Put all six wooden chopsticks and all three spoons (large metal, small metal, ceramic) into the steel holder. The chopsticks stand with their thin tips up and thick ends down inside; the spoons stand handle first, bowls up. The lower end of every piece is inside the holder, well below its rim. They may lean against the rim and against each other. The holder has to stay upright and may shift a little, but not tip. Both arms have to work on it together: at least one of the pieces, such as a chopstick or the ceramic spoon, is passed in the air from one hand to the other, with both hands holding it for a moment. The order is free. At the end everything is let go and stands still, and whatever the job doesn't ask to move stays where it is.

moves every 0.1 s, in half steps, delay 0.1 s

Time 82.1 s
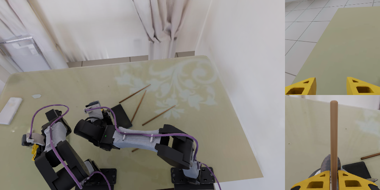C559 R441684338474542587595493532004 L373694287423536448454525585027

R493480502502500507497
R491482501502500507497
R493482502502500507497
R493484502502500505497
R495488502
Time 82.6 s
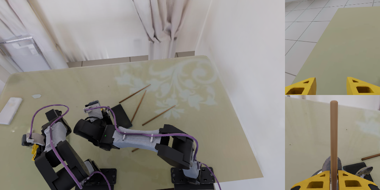C559 R441683338473542587595494532004 L373694287423536448454525585027

R497490501
R497492501
R499494502
R499494502
R499494502
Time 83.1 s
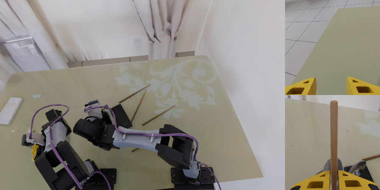C559 R440682338473542587595495532004 L373694287423536448454525585027

R498496499
R498496499
R499496502
R499496502
R499496502
R500496500
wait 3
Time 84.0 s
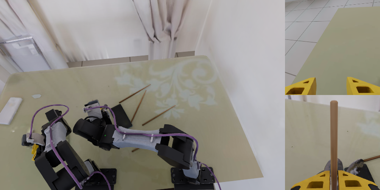C559 R440682338473541587595495532004 L373694287423536448454525585027

hold
R502500501500500500522
R502500501500500500522
R502500501500500500516
hold
